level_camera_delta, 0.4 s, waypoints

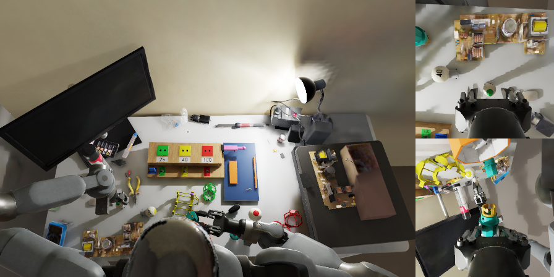R -33 1112 235, -98 -4 21, -19 -28 -94, 34. L -339 1253 314, 0 100 0, -100 0 -9, 56. Camera 1305, 2 90 44, 100 -2 0

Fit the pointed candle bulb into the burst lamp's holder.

R500500500500500500466 L500510501500500500495
